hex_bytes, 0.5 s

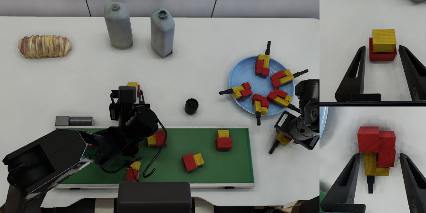R 377 843 234, 7 99 10, 81 0 -58, 52. L -62 824 347, 0 43 91, 100 -1 0, 46. Camera 865, 2 94 35, 100 -2 0

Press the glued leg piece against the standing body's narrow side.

7C380365F7EB8D680375E80F7A276C4D07B69BC832
